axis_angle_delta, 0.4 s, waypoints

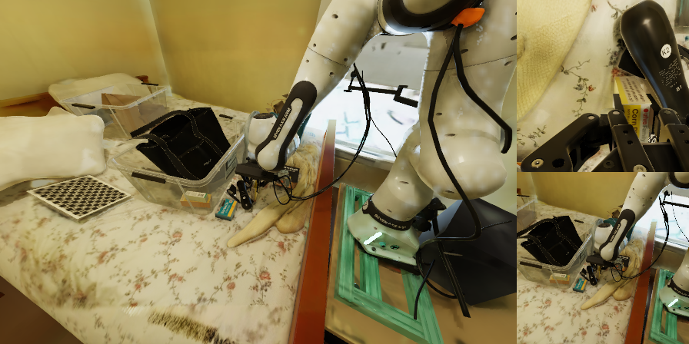R 475 -2 66, 2 0 -100, 98 22 2, 25. Camera 260 490 596, 30 -72 -63, -90 -44 7

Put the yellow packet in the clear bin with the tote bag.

position: 0.0 0.0 3.0; rotation: 0.07 -0.99 -0.14 0.5; gripper: 0.0
